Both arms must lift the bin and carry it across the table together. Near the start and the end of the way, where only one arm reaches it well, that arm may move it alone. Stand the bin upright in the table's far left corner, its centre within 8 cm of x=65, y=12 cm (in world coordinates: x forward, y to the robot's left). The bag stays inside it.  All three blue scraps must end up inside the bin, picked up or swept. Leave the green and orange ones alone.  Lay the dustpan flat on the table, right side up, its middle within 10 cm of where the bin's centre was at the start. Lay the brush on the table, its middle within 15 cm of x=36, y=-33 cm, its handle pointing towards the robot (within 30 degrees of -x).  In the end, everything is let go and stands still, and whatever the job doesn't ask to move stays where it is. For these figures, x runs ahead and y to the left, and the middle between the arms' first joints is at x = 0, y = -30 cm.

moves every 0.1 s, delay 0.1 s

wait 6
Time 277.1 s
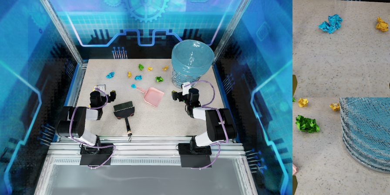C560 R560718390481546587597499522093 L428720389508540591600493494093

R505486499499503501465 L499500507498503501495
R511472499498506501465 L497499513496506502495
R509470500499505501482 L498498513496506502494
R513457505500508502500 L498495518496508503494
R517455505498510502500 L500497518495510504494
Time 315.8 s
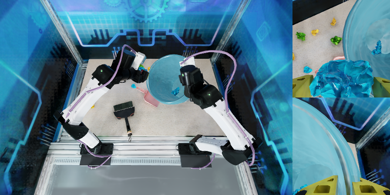C560 R557642371524537590590457494008 L493648373546563562582496443057

L551496480505519498500
L556502485504519499500
L559508491504518499500
L562517496503517500500
L550517501502513499500
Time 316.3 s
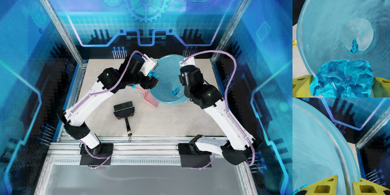C560 R557642371524537590590457494008 L508646362559561553567500425057

L545522508501509499500
L543525514500507499500
L547534517499506500500
L542531514499506500500
L541533515499505500500
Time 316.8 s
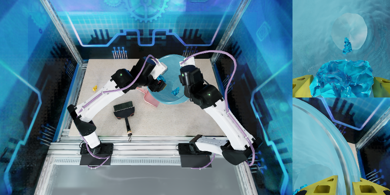C560 R557642371524537590590457494008 L518655363560565547561502421057

L540532516500505499500
L543539519499504499500
L538536516499504499500
L539538516499504499500
L540539516499504499500
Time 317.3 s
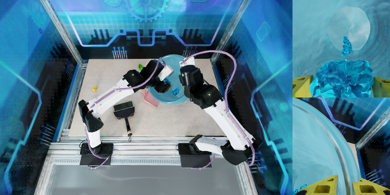C560 R557642371524537590590457494008 L525665368558568545560502420057

L543546519498504499500
L538541516498504500500
L538538516499504498500
L540533517501504496500
L544536520501504496500
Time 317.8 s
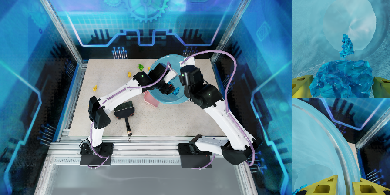C560 R557642371524537590590457494008 L532678373555572543560502420057

L539533517501503496500
L539538516500503497500
L538538516500503497500
L540538518500503497500
L537538515500503497500
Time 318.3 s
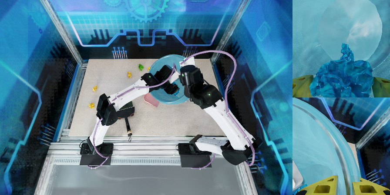C560 R557642371524537590590457494008 L541687378555572543560502420057

L533536512500503498500
L530532510500503497500
L529527510500503497500
L527527508500503497500
L524527507500503497500
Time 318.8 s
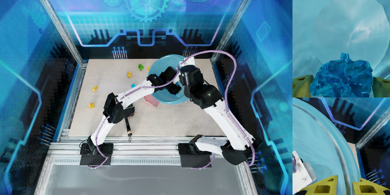C560 R557642371524537590590457494008 L546694382555572543560502420057

L522528505500503498500
L523528505500503498500
L523528506499503498500
L523528506499503498500
L520526504499503498500
